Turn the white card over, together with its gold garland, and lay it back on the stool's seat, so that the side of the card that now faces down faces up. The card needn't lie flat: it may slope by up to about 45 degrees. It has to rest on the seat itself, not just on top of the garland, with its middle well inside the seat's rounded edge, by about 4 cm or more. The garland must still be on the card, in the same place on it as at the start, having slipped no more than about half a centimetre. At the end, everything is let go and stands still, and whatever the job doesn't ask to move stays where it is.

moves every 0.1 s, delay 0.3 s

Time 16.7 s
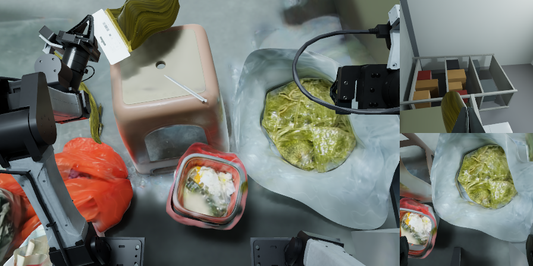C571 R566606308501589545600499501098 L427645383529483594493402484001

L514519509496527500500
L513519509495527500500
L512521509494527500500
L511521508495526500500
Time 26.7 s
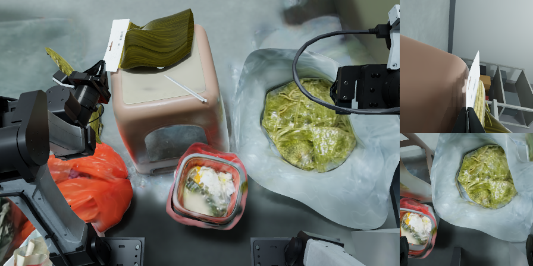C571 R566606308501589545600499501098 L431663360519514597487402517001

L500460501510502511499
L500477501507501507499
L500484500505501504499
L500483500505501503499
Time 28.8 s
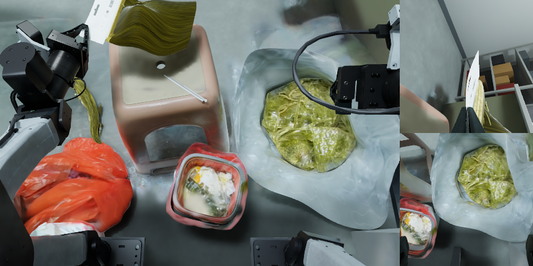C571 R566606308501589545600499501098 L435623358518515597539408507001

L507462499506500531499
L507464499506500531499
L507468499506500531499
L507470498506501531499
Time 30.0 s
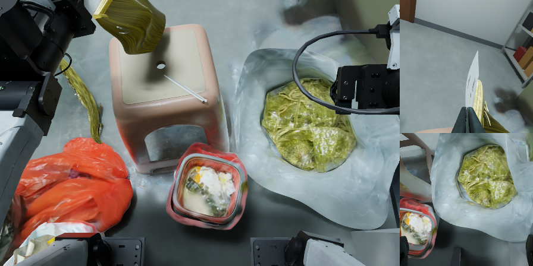C571 R566606308501589545600499501098 L445595355512516598596474493001

L508496497503500530499
L508498497502500531499
L509501497502500531499
L509504497502500531499
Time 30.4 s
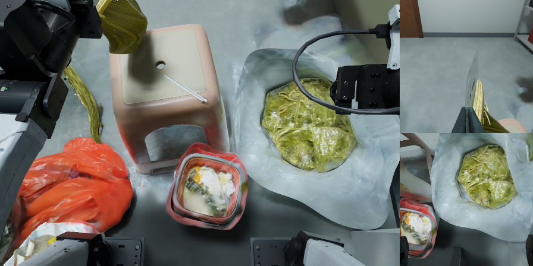C571 R566606308501589545600499501098 L448593353509517598599503490001

L508508497502500531499
L507513496501500531499
L507521496499500531499
L508529496498500531499
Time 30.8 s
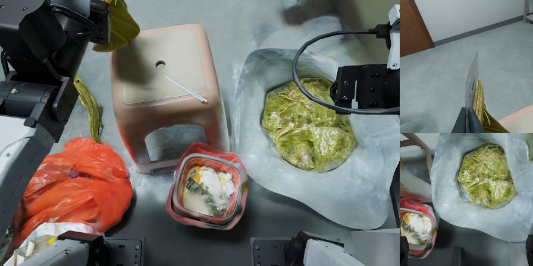C571 R566606308501589545600499501098 L452592352507516598594532488001

L508534497498500531499
L508536496497500531499
L507538496497500531499
L507539496497500531499
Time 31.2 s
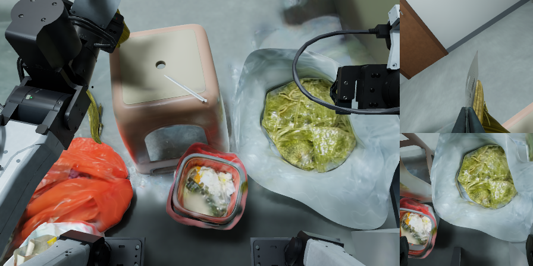C571 R566606308501589545600499501098 L456596351505515599580559487001

L506542496497500531499
L506546496496500532499
L506550496495500532499
L507555497494500532499
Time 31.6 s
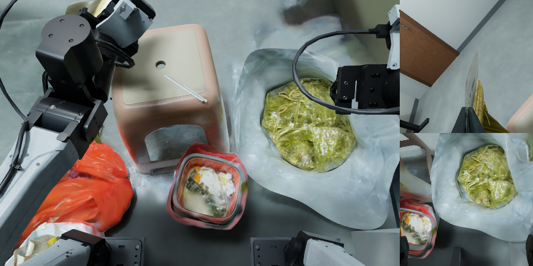C571 R566606308501589545600499501098 L459603349502515599560579486001

L506560498493500533499
L506564498492500533499
L505566497492501533499
L505566496492501533499
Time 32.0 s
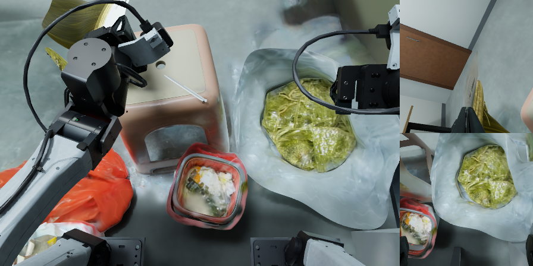C571 R566606308501589545600499501098 L462612348500514599534593487001

L503566496492501531499
L503562495492500529499
L501556495492500525499
L500549494493500521499
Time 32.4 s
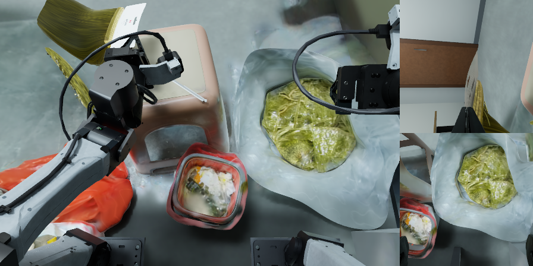C571 R566606308501589545600499501098 L464626348497515599505599485001

L499543495494500517499
L499540494494500514499
L499537494493500512499
L499534494493499510499
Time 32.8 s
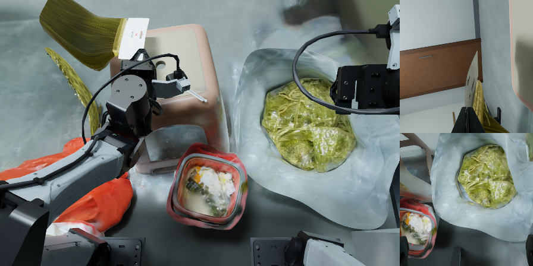C571 R566606308501589545600499501098 L465635347495516599486598483001

L499532494494499509499
L499532494495499508499
L499533494494500508499
L498532494494500508499
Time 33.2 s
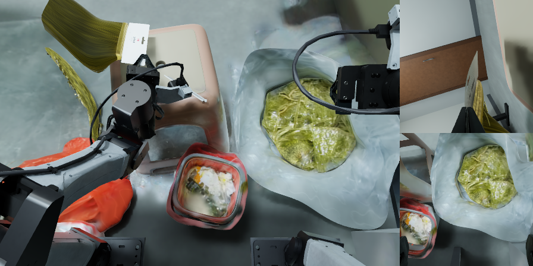C571 R566606308501589545600499501098 L466639347494517598477596482001

L498527494494500506499
L498525494495499504499
L498523493495499503499
L498523493495499503499
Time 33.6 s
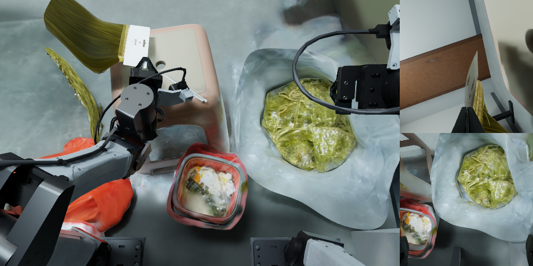C571 R566606308501589545600499501098 L466642347494517598472594482001

L498523493494499503499
L499523494495499502499
L499518495496499502499
L499512497497500501499
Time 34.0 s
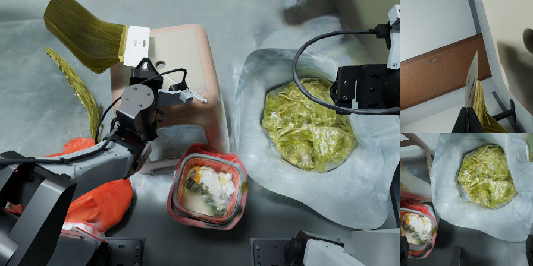C571 R566606308501589545600499501098 L466643347493518598471594481001

L499503499
hold
hold
L501504500
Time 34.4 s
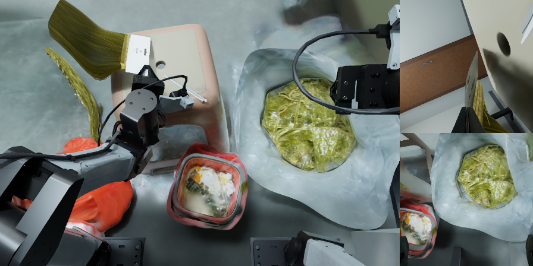C571 R566606308501589545600499501098 L466648346492521597469592477001

L502509500
L502508500
L502506500
L502501500500500500524
L502501500500500500524
L502501500500500500515
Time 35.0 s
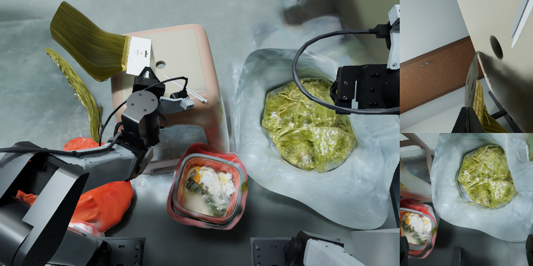C571 R566606308501589545600499501098 L466650346492522597469592477001

hold
hold
hold
L501503495500500498500
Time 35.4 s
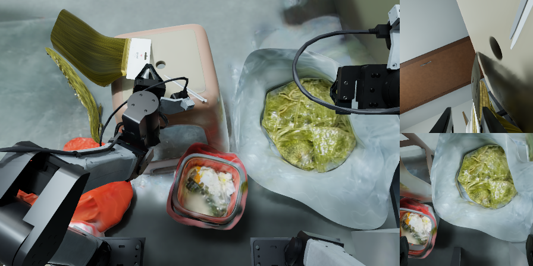C571 R566606308501589545600499501098 L466650346492522597469592477024

L501506491500499497500
L501512484500499494500
L500515480500498492500
L499516478499497490500
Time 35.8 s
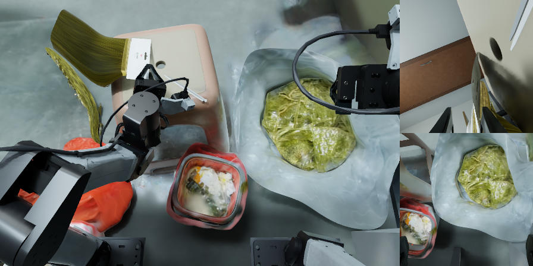C571 R566606308501589545600499501098 L467651345493521597469592478024

L499514477499497490500
L499508476500496489500
L499504474500496489500
L498494474499496487500
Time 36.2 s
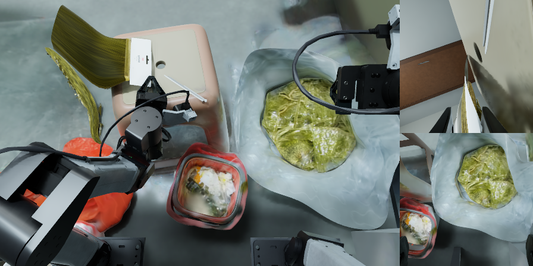C571 R566606308501589545600499501098 L467655338494521597476594478024

L497482475499495484500
L497466480498493480500
L498457484497492478500
L500443491498491475500
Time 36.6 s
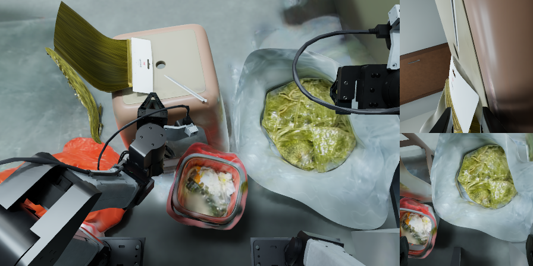C571 R566606308501589545600499501098 L468657329494527596483595472024

L505429499501491471500
L505442503504493476500
L505461504506495482500
L504482503503498489500
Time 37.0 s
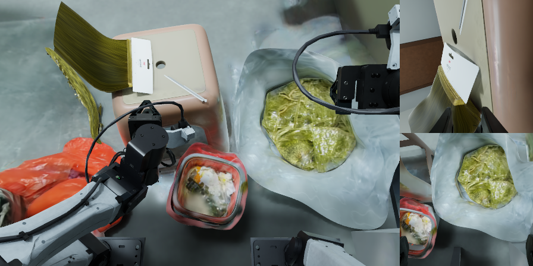C571 R566606308501589545600499501098 L467648322491540591498591460024

L503488502502499494500
L503487503503499495500
L503487503502500496500
L502488502502500496500
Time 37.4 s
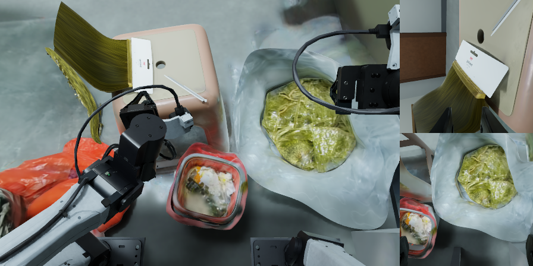C571 R566606308501589545600499501098 L467641323491538592510592463024

L502491501502500497500
L501494501
L501498500
hold
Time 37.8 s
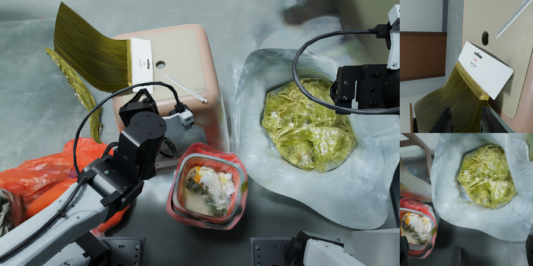C571 R566606308501589545600499501098 L468639323492537593514592465024

hold
hold
hold
hold
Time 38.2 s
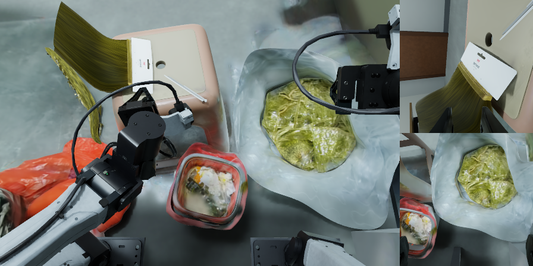C571 R566606308501589545600499501098 L468638323492536593514593465024

hold
hold
hold
hold
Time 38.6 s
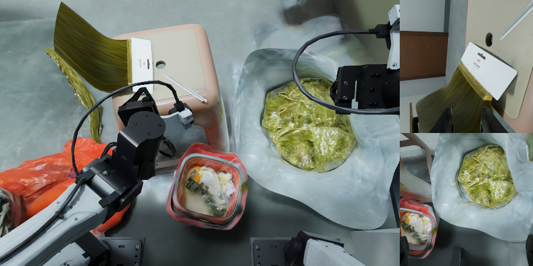C571 R566606308501589545600499501098 L468638323492536593514593465024

hold
hold
hold
hold
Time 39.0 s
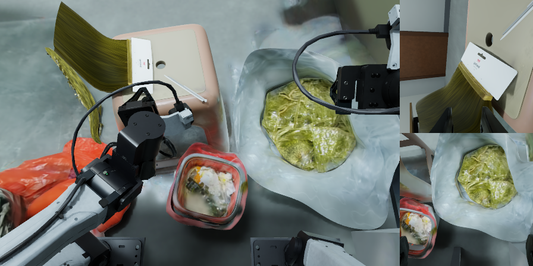C571 R566606308501589545600499501098 L468638323492536593514593465024

hold
hold
hold
hold
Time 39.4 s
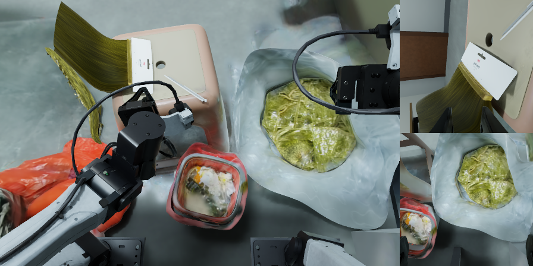C571 R566606308501589545600499501098 L468638323492536593514593465024

done
